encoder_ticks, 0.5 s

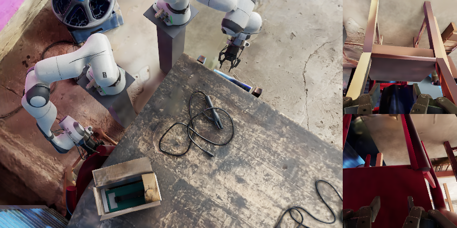R joints 55 -85 -152 -114 72 161 -7, 185 -617 -270, 78 -3 -63, 5 100 2, 49. L joints 10 82 17 -104 -97 111 4, 372 311 -286, 24 -74 -62, 95 31 0, 57. Camera 671 -555 2015, -15 18 -97, 75 66 0
2671,1078,317,753,2864,3877,1967,49,2157,2980,2237,860,943,3306,2098,57

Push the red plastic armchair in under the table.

2667,963,341,803,2914,3899,1866,10,2157,2980,2237,860,943,3306,2098,57
